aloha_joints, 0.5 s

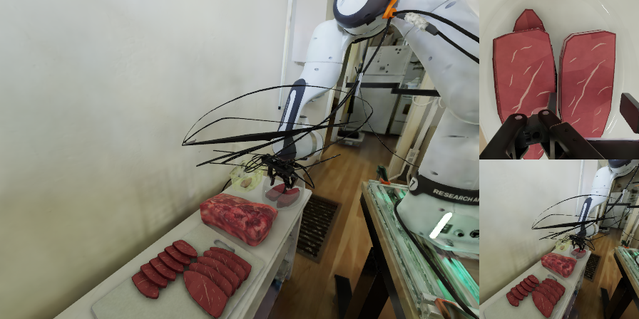R joints -28 41 5 -138 24 188 64, 425 -217 39, 13 -6 -99, 92 -37 14, 67. Camera 322 562 523, 33 -85 -41, -93 -36 1
[-0.492, 0.707, 0.091, -2.411, 0.420, 3.280, 1.120, 0.76]

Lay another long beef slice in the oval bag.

[-0.329, 0.419, -0.031, -2.571, 0.448, 3.137, 1.152, 1.00]
